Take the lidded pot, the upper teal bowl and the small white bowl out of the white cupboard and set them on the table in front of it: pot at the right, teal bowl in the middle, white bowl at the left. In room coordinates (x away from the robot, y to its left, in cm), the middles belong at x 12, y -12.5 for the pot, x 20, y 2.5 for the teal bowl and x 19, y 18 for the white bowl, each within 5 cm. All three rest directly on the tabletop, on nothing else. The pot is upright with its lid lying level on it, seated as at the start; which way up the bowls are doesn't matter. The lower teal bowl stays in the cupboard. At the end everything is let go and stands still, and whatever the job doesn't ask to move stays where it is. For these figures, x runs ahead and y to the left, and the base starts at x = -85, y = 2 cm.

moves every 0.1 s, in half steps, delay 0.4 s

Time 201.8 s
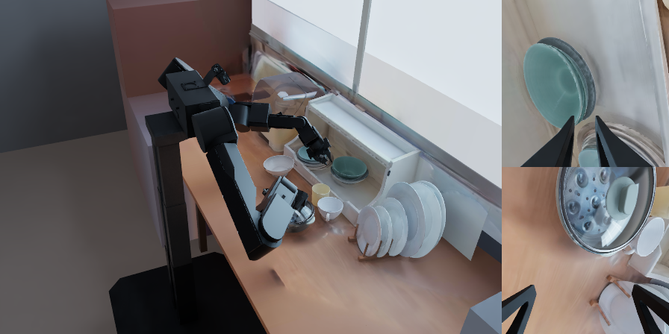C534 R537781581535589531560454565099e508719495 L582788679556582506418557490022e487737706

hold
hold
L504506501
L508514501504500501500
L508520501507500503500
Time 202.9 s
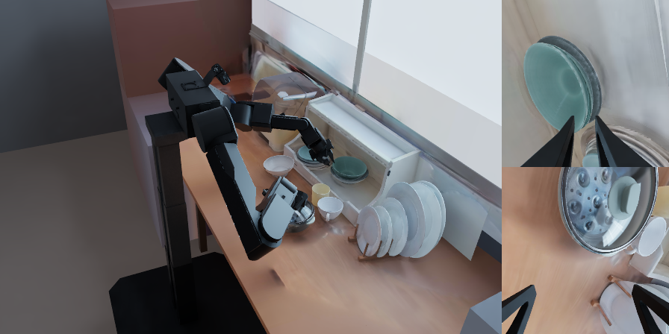C534 R536782581535589530560454565099e508719495 L585790679557582508418557491022e490735705

L504508501
hold
L500500500502500501478
L500500500502500501478
L503498499502500501492
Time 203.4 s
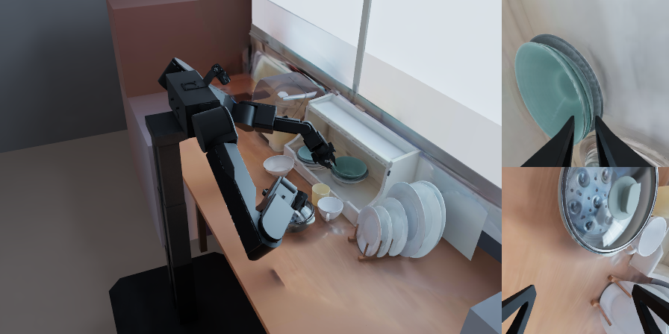C534 R536782581535589530560454565099e508719495 L587794680556582508418557491022e493734702

hold
hold
hold
L499488502501500492498
L499474502502500484498
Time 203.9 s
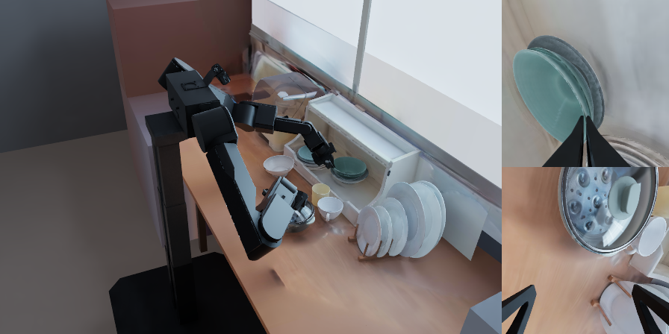C534 R536782581535589530560454565099e508719495 L588794680556582509418557491002e493734702

L498478499501502487498
L495490502498502495498
L500492506
L500492506
L500492506
L500492506
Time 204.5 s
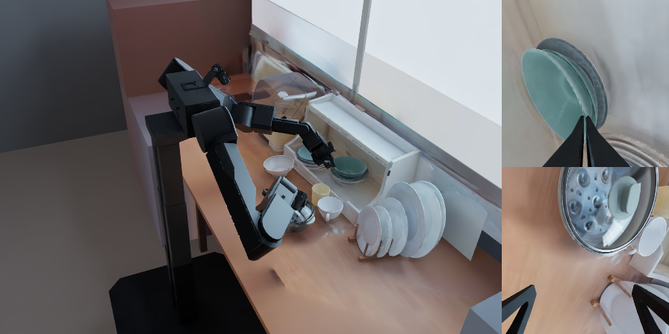C534 R536782581535589530560454565099e508719495 L588792679560580510421560492002e491735703

L500492504
L500496500
hold
hold
hold
hold
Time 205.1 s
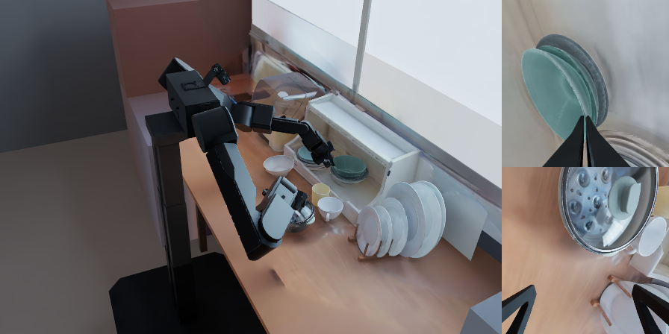C534 R536782581535589530560454565099e508719495 L588791680561579510421561493002e491735704

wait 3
L494470498509510499498
L486440497515520500498
L459414484512520496498
L440398472509516495498
L414422451501516492498
L394460441499514493498
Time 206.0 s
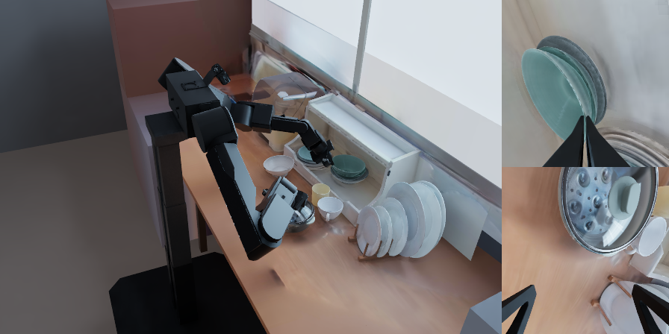C534 R536782581535589530560454565099e508719495 L586789680560580509420560497002e489736705

L375496442496512499498
L377500447496508499499
L382490451497508497499
L383488447498510495498
L383494449500510496498
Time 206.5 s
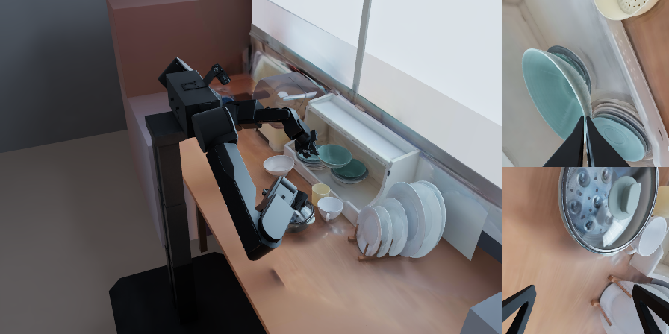C534 R536782581535589530560454565099e508719495 L565775673561579508421560510002e476741712

L378504449498510499498
L405536458496508500498
L433564469498506499498
L459588488503504503498
L478594491502504505498
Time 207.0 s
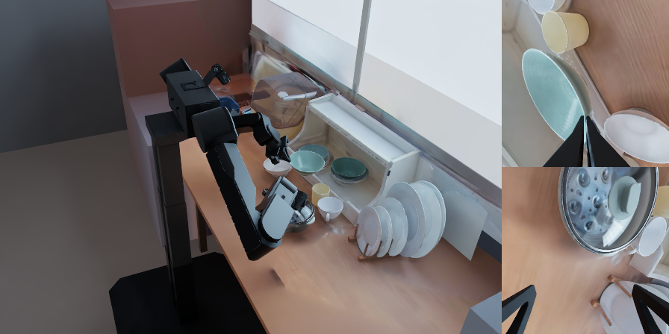C534 R536782581535589530560454565099e508719495 L535775663562578505422561514002e455754711

L489584500503502508498
L490574503503500508498
L493552506505500504498
L489544500502500505498
L493530501
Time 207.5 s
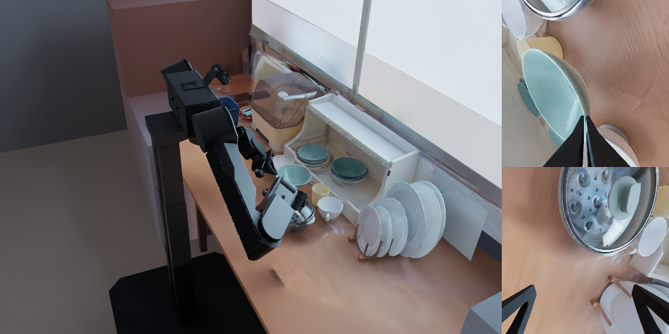C534 R536782581535589530560454565099e508719495 L524789657564577500424564514002e443757712

L493520501504500506498
L495514502
L496512499
L497512497
L497512497
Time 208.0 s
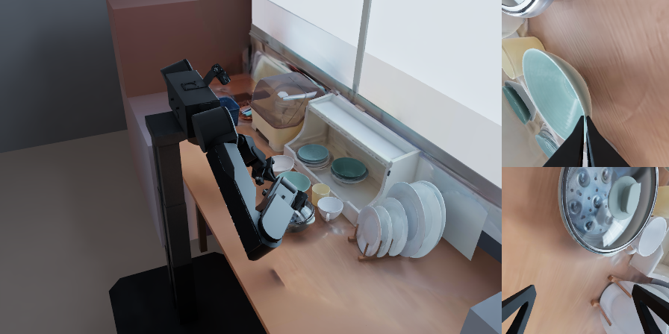C534 R536782581535589530560454565099e508719495 L524797658563577502423563514002e442757712

L497508497
L498506495
L497506497
L497504497
L499504497
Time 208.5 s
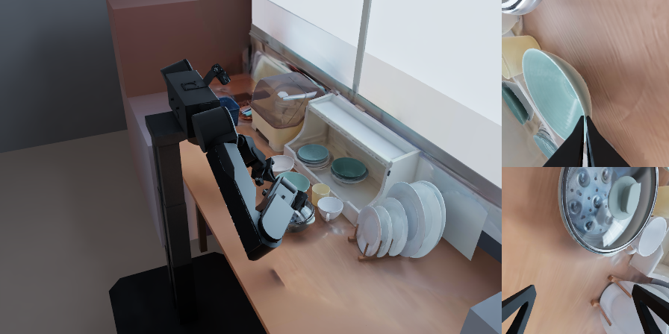C534 R536782581535589530560454565099e508719495 L523798658562578503423562515002e442757712

hold
L499504497
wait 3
L500502500500500500520
L500502500500500500520
L500498500498500499516
L503494499
L489476500
L474458500
L457436496
L444426499
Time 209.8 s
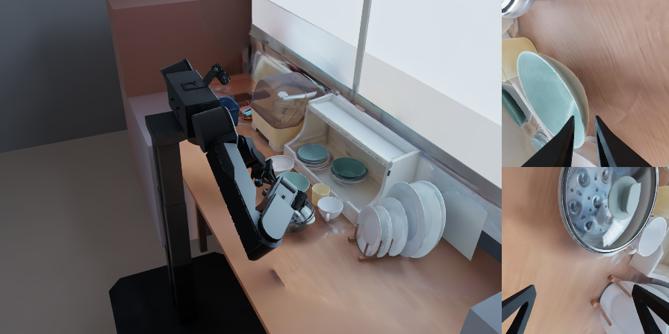C534 R536782581535589530560454565099e508719495 L523799658562579502422561515022e441757712

L444426506
L448430505
L462448504
L474462507
L484482509
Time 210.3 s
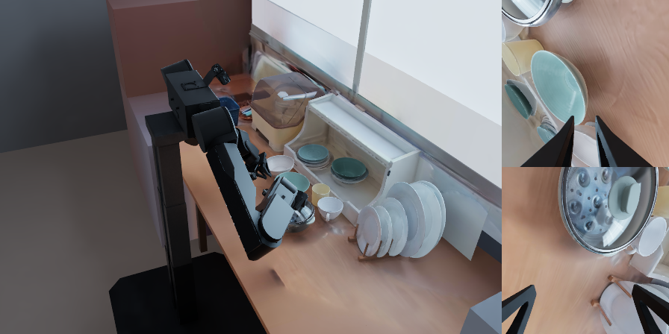C534 R536782581535589530560454565099e508719495 L515789656561579502421560515022e437757712

L490492509
L492498510
L492498510
L492498510
L492498510
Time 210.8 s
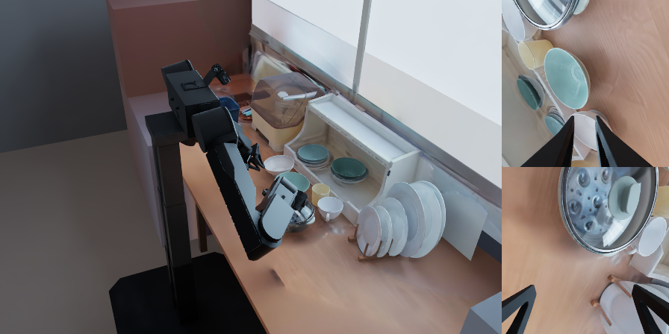C534 R536782581535589530560454565099e508719495 L509780656562578501423561515022e433758712

L493500506
L497500503
hold
hold
hold
hold
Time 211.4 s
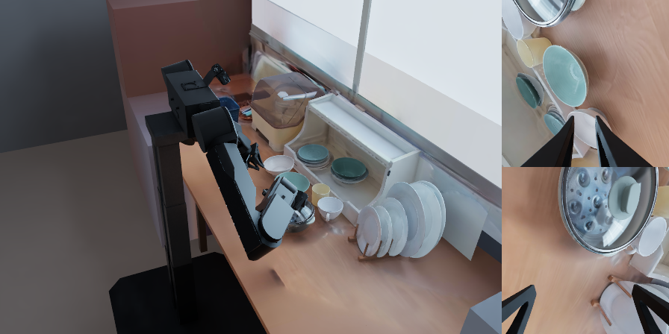C534 R536782581535589530560454565099e508719495 L508779657562578502422561515022e432757713

hold
hold
hold
hold
hold
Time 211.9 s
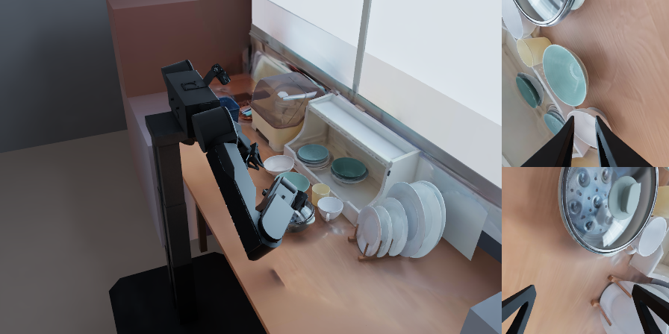C534 R536782581535589530560454565099e508719495 L508779657562578502422561515022e432757713

hold
hold
hold
hold
hold
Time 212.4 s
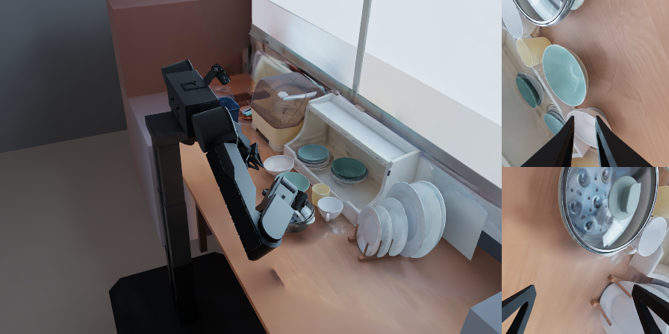C534 R536782581535589530560454565099e508719495 L508779657562578502422561515022e432757713

hold
hold
hold
hold
hold
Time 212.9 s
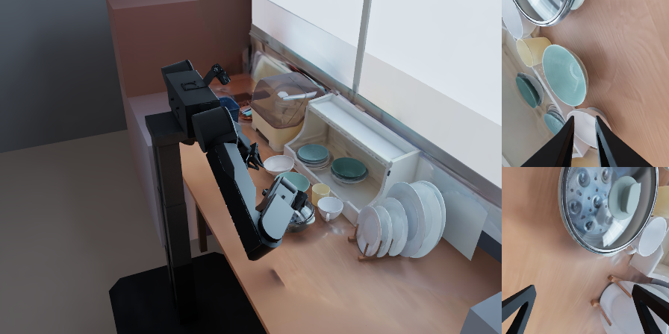C534 R536782581535589530560454565099e508719495 L508779657562578502422561515022e432757713

done
